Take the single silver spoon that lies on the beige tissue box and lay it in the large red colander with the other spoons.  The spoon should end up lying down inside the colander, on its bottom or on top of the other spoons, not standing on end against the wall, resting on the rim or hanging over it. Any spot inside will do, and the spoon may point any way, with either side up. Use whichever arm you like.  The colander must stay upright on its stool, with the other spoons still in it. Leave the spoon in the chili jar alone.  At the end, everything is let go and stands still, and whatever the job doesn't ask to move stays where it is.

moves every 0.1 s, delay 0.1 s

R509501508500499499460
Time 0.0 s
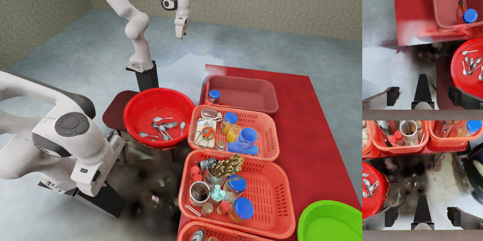C553 R438656310501600500473500404078e327572341 L504657551500600500472500404079e393572582

R518502517500498498460
R531505529500496498468
R537506534500495498490
R545507541500494496510
R548507545500494495500
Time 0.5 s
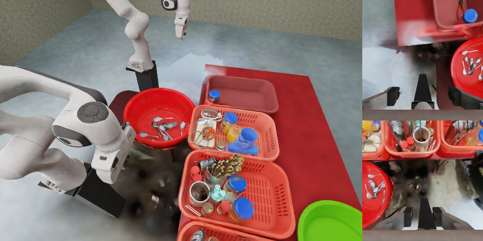C553 R451658322505600500479501402031e337568338 L504657551500600500472500404078e393572582

R550508547500494496500
R550507546500494497500
R551506545500494496500
R550507545500494496500
R549510545500493496500
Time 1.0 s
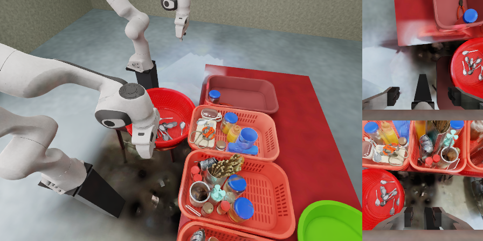C553 R476661346513599501492502400030e361565336 L504657551500600500472500404078e393572582

R550511545500493496500
R551513545500494495500
R550514544499494496500
R549517544499494496500
R550518544499494496500
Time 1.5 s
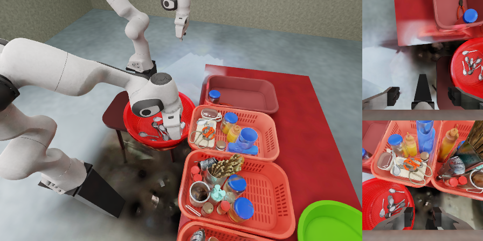C553 R501668370520598503505502400030e388570338 L504657551500600500472500404078e393572582

R549520544500494495500
R549521544500494496500
R549523543499493496500
R549524543499493496500
R543524538499495496500
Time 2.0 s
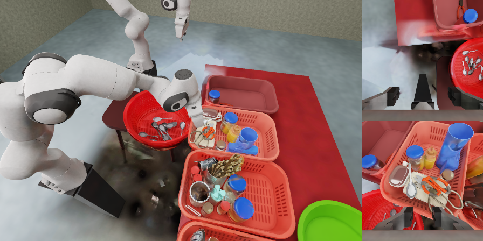C553 R525679393527596506518501402030e412586343 L504657551500600500472500404078e393572582

R538522533499497497500
R530517525
R526514522
R518510514
R513507509
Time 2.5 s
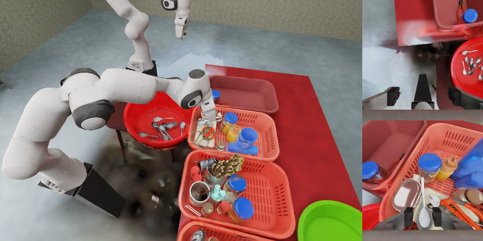C553 R541689408530595507522500402030e426604351 L504657551500600500472500404078e393572582

R506503504
R503501501
hold
hold
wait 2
R492505496499499505527
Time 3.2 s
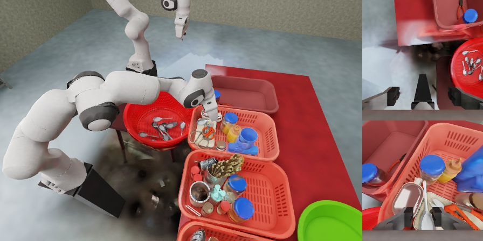C553 R543690410530595506522500402030e428608353 L504657551500600500472500404078e393572582

R484509492498498509527
R476513489497496514515
R473514486497496515500
R477521489498497512500
R484526493499498507500
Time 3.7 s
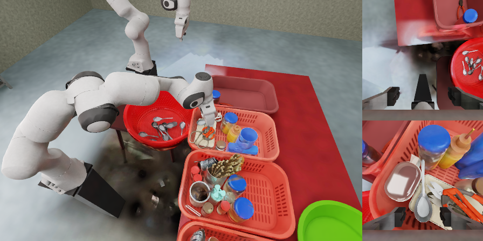C553 R535696406513599502526499403054e428607352 L504657551500600500472500404078e393572582

R492527498500499503500
R498522500
R502513500
R501510500
R501507501
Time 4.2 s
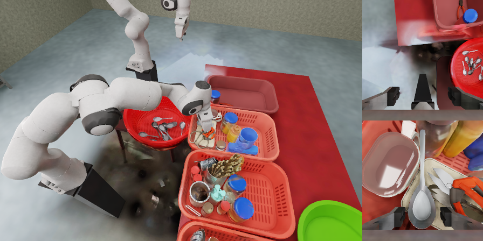C553 R531707404506600501527500404055e430610351 L504657551500600500472500404078e393572582

R501505500
R501503500
R500503500
R500503500
R500503500
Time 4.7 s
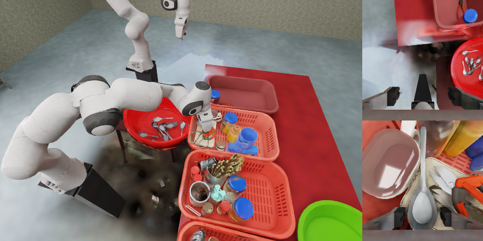C553 R531708404507600501528500404055e431611351 L504657551500600500472500404078e393572582

R500503500
R500503500
R500503500
R500503500
R500503500500500500483
R500503500500500500483
R499503501501500500493
R499503501501500500494
R499503501501500500494
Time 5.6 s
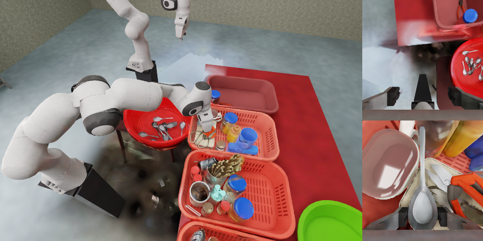C553 R531708404507600501528499404044e430611351 L504657551500600500472500404078e393572582

R499503501500500500494
R499503501500500500504
R499502501
R499502501
R499502501
R499502501
R499503501
R499503501
R499502501
R499496501
R499491501
R499477500
R498466500
R492457506501501501500
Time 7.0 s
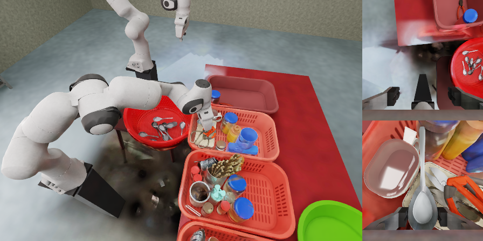C553 R532703404508600501527499404044e429609352 L504657551500600500472500404078e393572582

R486456512
R469471529501502499500
R456485542500504498500
R447499552500504498500
R450500549500504498500
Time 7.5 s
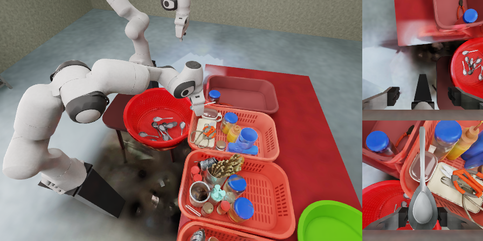C553 R518688418508600502524500403044e421597354 L504657551500600500472500404078e393572582

R455503544500504498500
R453509545500504497500
R454521546500504497500
R457528543501504497500
R464540536501504497500
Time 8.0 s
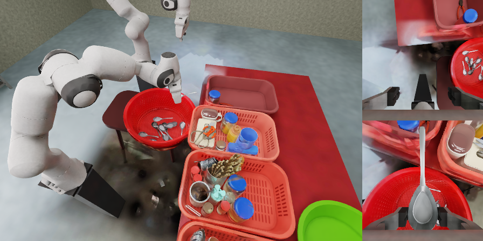C553 R493694443512599502517499401044e413594365 L504657551500600500472500404078e393572582

R469547533500504497500
R474555529500504498500
R478557527501504497500
R485554520501503497500
R487550515500503498500
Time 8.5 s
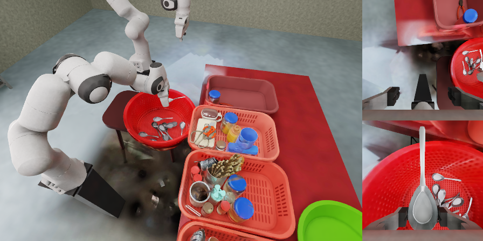C553 R477721459516599501510500401044e413606378 L504657551500600500472500404078e393572582

R491538512
R493532511
R495523508
R497517506
R500506504
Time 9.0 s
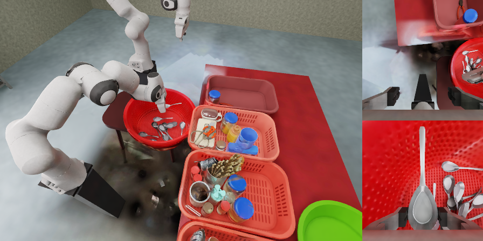C553 R472740464517599501508499400044e414618386 L504657551500600500472500404078e393572582

hold
R500498500
hold
hold
hold
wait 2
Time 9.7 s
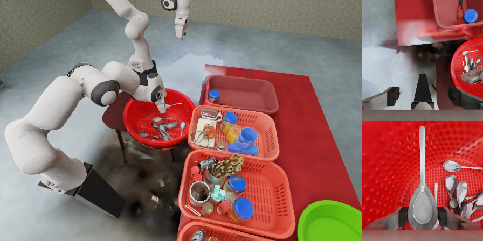C553 R472741465517599501508500400044e414620387 L504657551500600500472500404078e393572582

hold
R498510501506501501500
R495521501512502502500
R493536500517503504500
R494542499519503505500
R497533502512501503500
R499525502504500501500
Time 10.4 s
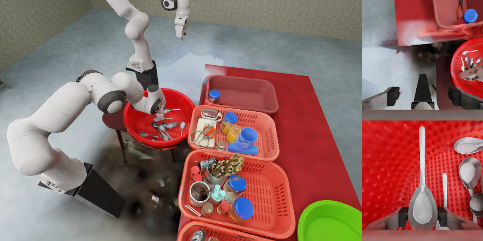C553 R469755464513597522503522402044e419628385 L504657551500600500472500404078e393572582

R500513504
R500510505
R501510500
R503507500
R502502501
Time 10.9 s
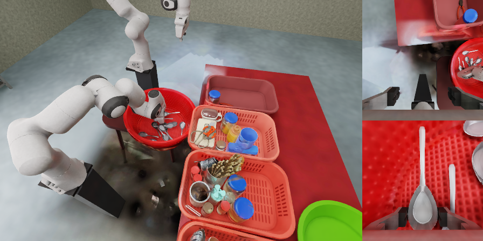C553 R469762465512597523503523403044e420635385 L504657551500600500472500404078e393572582

hold
hold
hold
R500500501500500501514
R500500501500500501512
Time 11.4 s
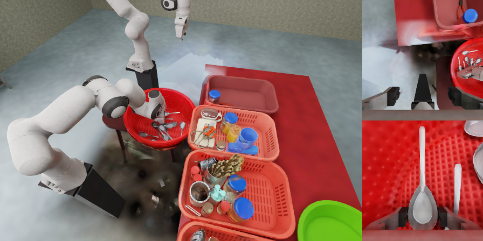C553 R469762465512596523503523403045e420635385 L504657551500600500472500404078e393572582

R500498500500500500510
R500497500
R499489500
R499482499
R499468498
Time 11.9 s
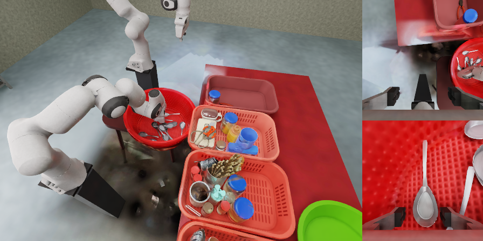C553 R469759466512596524503524403054e420633385 L504657551500600500472500404078e393572582

R498461497
R496450495495500501500
R494446492490500502500
R491444489488501502500
R489445488489501502500
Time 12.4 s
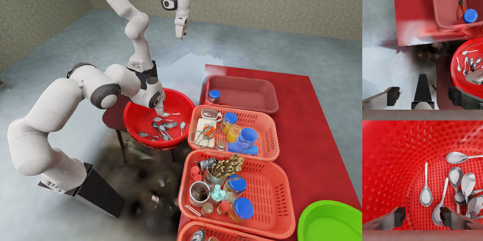C553 R469736464512598515503515401054e416614381 L504657551500600500472500404078e393572582

R489455486491501501500
R490461486492500501500
R492474490494500501500
R493481493496501501500
R497492497
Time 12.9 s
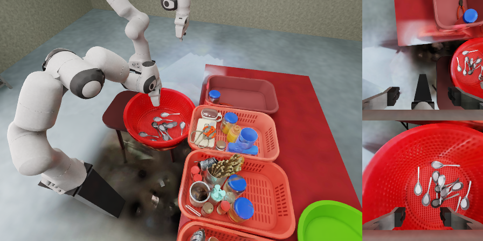C553 R464716458510599502502501400054e408598376 L504657551500600500472500404078e393572582

R499498498
hold
hold
hold
hold
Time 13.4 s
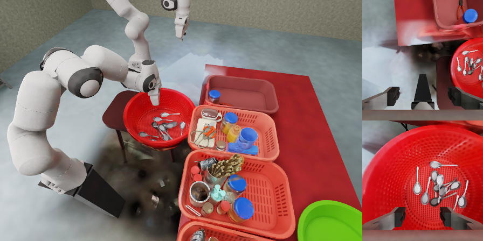C553 R464715458510600501502500400054e407597376 L504657551500600500472500404078e393572582

hold
hold
hold
hold
hold
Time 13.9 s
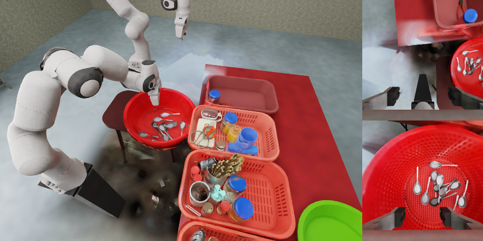C553 R464715458510600501501500400054e407597376 L504657551500600500472500404078e393572582

hold
hold
hold
hold
hold
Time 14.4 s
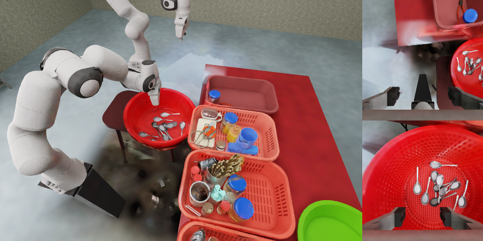C553 R464715458510600501501500400054e407597376 L504657551500600500472500404078e393572582

done
